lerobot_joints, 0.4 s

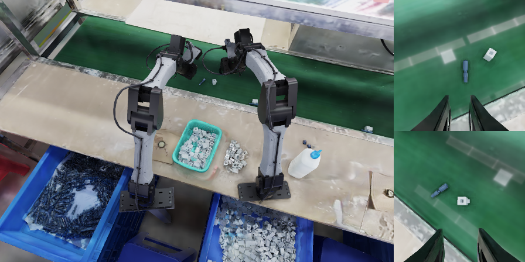R joints 6 123 108 -45 -16 -2, 524 -124 129, 45 33 -83, 27 -94 -23, 34. L joints -17 129 112 -37 17 19, 539 19 118, 46 -43 -77, -67 -75 2, 21. Camera -177 46 889, 46 -3 -89, -7 -100 0
{"right_j1.pos": 6.4, "right_j2.pos": 122.8, "right_j3.pos": 108.0, "right_j4.pos": -45.2, "right_j5.pos": -16.5, "right_j6.pos": -1.6, "right_grip.pos": 34, "left_j1.pos": -16.8, "left_j2.pos": 128.7, "left_j3.pos": 111.9, "left_j4.pos": -36.8, "left_j5.pos": 16.6, "left_j6.pos": 19.2, "left_grip.pos": 21}

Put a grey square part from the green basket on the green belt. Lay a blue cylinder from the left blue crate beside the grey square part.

{"right_j1.pos": 6.3, "right_j2.pos": 122.6, "right_j3.pos": 107.6, "right_j4.pos": -45.2, "right_j5.pos": -16.7, "right_j6.pos": -1.7, "right_grip.pos": 35, "left_j1.pos": -17.0, "left_j2.pos": 128.9, "left_j3.pos": 111.8, "left_j4.pos": -37.2, "left_j5.pos": 16.5, "left_j6.pos": 19.3, "left_grip.pos": 22}
